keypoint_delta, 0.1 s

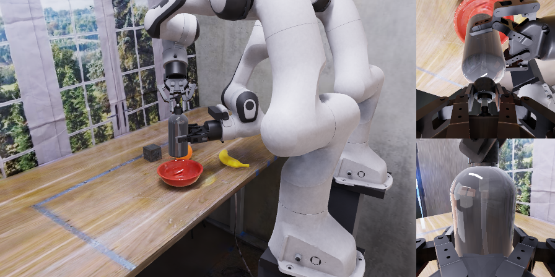R -111 398 1058, -95 4 -29, -30 0 96, 65. L -104 297 1062, 8 81 -59, 99 -1 12, 28. Camera 569, 0 36 93, 100 0 0

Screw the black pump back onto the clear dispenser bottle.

R500500500488500538512500462 L500502495466501498521501506
